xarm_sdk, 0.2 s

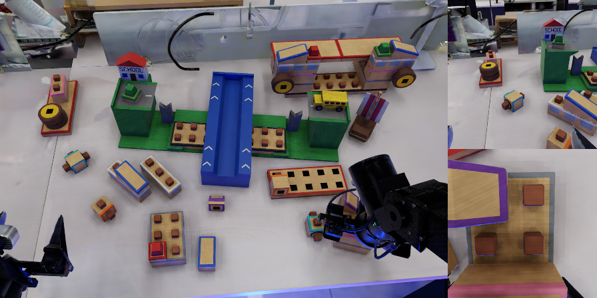R 255 -258 50, 26 -7 -96, -26 -96 0, 67. L 246 293 144, 99 -6 -12, -7 -100 -3, 88. Camera -2 0 710, 56 -2 -83, -2 -100 1
right.set_servo_cartesian([255.0, -258.1, 50.3, 180.0, -15.4, -15.3])
right.set_gripper_position(644)
left.set_servo_cartesian([245.6, 292.5, 144.5, -165.7, -83.0, -18.0])
left.set_gripper_position(850)

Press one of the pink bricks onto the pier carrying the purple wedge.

right.set_servo_cartesian([253.0, -258.1, 51.3, 179.9, -15.0, -15.2])
right.set_gripper_position(840)
left.set_servo_cartesian([245.6, 292.5, 144.6, -165.6, -83.0, -18.1])
